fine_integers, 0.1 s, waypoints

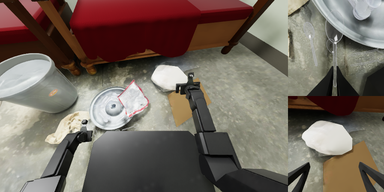R 603 -264 295, 84 -7 -54, 1 -99 14, 99. L 294 408 94, 19 1 -98, 8 -100 1, 6. Base. Camera 218 25 815, 49 -1 -87, 0 -100 1
60328,-26364,29518,26565,1106,14366,9921,29423,40779,9422,31236,1312,3011,600,0,0,0

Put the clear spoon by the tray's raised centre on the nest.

60332,-26365,29537,26561,1103,14372,9917,29237,41643,9528,31208,2296,3211,0,0,0,3
